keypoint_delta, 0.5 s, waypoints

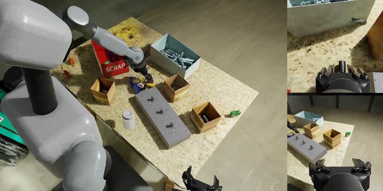R 224 798 256, 32 58 74, 92 -1 -39, 89. L 48 1027 921, 35 91 22, 52 0 -85, 43. Camera 1045, 0 79 61, 100 0 0

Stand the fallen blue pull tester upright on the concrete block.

L500500500494500510506500490
